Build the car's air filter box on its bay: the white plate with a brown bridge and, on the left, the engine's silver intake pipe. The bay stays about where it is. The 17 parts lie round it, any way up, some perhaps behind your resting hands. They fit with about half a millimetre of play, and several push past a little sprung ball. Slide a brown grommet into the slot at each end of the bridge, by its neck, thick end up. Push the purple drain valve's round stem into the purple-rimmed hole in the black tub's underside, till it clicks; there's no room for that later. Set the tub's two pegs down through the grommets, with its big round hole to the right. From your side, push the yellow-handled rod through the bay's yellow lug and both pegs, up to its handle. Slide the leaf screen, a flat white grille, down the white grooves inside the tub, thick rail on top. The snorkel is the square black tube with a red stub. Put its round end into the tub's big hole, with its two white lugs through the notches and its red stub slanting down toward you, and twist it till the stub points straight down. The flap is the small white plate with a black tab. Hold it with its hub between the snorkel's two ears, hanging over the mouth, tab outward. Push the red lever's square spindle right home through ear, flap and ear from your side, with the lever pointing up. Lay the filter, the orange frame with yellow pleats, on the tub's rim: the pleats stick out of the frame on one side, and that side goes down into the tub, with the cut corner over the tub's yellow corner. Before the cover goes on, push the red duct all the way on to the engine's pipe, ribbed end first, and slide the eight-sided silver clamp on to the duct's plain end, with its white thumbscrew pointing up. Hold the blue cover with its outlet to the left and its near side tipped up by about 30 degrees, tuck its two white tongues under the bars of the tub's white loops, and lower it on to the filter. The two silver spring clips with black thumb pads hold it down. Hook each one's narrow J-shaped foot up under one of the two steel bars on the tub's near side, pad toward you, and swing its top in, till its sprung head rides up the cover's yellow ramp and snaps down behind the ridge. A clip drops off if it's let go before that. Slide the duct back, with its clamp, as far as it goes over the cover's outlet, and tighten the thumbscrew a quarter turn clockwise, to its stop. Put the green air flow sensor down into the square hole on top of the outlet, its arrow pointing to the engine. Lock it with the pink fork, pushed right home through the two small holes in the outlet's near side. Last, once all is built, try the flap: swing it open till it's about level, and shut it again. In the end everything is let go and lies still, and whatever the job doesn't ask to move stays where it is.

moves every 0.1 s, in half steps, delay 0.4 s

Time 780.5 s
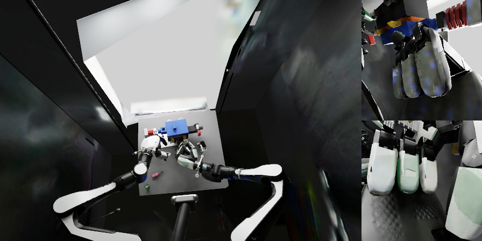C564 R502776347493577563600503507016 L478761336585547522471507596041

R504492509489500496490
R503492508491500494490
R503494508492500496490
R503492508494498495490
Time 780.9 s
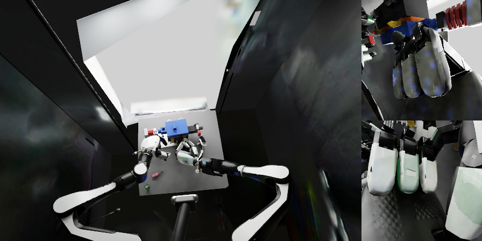C564 R502775348495586550600501508016 L478761336585547522471507596041

R503494508492498496490
R503494508495500496490
R503494508493500498490
R502494506490500497490
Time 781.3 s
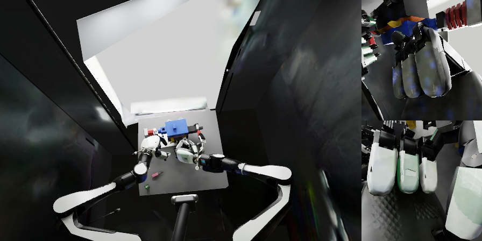C564 R502774349497591542600499508016 L478761336585547522471507596041

R499494506492498496490
R495496504493498498490
R496496505490498497490
R498496504486498498490
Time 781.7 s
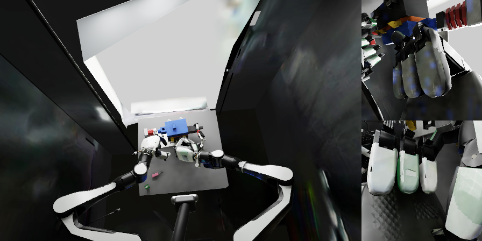C564 R502774349498594535600499509016 L478761336585547522471507596041

R498494507488496497490
R498494507486498495490
R498494507486498495490
R498496507488496497490
